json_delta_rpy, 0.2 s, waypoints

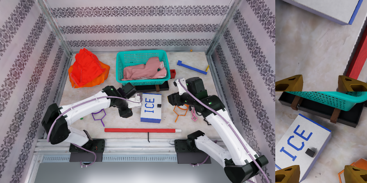R 218 -185 229, 54 39 -74, 45 -88 -13, 46. L 175 66 131, 9 -22 -97, -95 -30 -2, 37. Camera -164 -4 945, 50 2 -87, 0 -100 -2

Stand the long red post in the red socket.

{"right": {"position": {"x": 8.0, "y": 6.7, "z": 20.9}, "rotation": {"roll": 3.9, "pitch": -4.1, "yaw": -0.6}}, "left": {"position": {"x": -32.8, "y": -16.3, "z": -3.7}, "rotation": {"roll": -1.3, "pitch": -0.7, "yaw": -7.5}, "grip": 0.38}}
